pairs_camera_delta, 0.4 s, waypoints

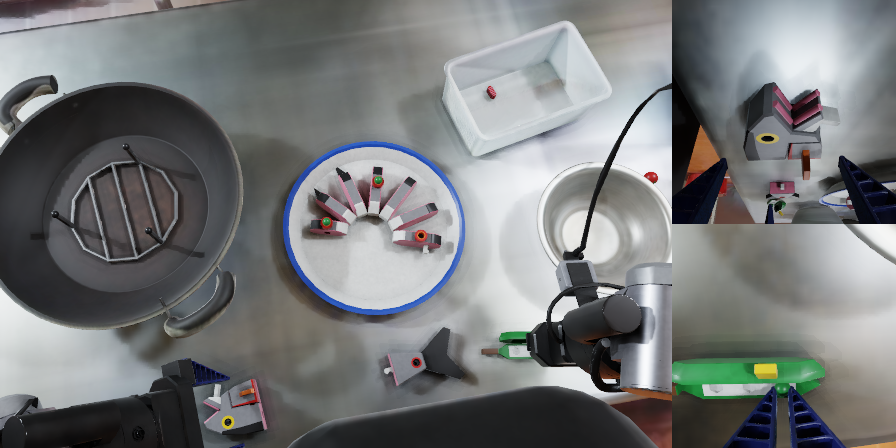R 310 181 803, -1 22 97, 100 -1 1, 11. L -142 251 750, 48 13 87, -27 -92 29, 87. Camera 838, 0 -31 -95

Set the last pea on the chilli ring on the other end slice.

R: position x=-2 y=-12 z=-42 rotation rx=+0.0 ry=+0.1 rz=+0.0 grip=-6 | L: position x=+0 y=+0 z=+0 rotation rx=-0.1 ry=+0.0 rz=+0.0 grip=+1
